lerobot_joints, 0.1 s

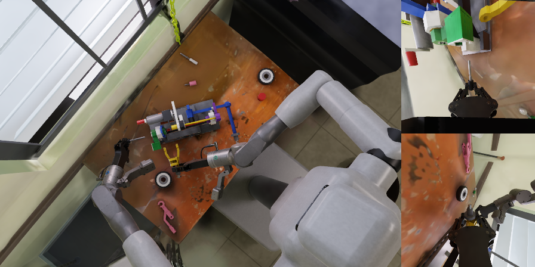R joints 46 20 -95 -93 -45 29 14, 396 158 78, 56 68 -47, 17 46 87, 34. L joints -73 35 111 -43 -1 -40 -14, 606 206 60, 39 -61 -69, -57 43 -70, 16. Camera 368 78 1330, 3 -6 -100, -78 -62 1
{"right_j1.pos": 45.8, "right_j2.pos": 20.3, "right_j3.pos": -95.0, "right_j4.pos": -93.4, "right_j5.pos": -45.2, "right_j6.pos": 29.3, "right_j7.pos": 14.2, "right_grip.pos": 47, "left_j1.pos": -72.7, "left_j2.pos": 35.3, "left_j3.pos": 110.8, "left_j4.pos": -42.5, "left_j5.pos": -0.8, "left_j6.pos": -40.3, "left_j7.pos": -13.7, "left_grip.pos": 22}

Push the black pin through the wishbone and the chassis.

{"right_j1.pos": 46.0, "right_j2.pos": 14.2, "right_j3.pos": -95.1, "right_j4.pos": -84.7, "right_j5.pos": -45.2, "right_j6.pos": 28.1, "right_j7.pos": 14.0, "right_grip.pos": 0, "left_j1.pos": -72.9, "left_j2.pos": 35.3, "left_j3.pos": 110.7, "left_j4.pos": -42.5, "left_j5.pos": -0.9, "left_j6.pos": -40.3, "left_j7.pos": -13.5, "left_grip.pos": 0}
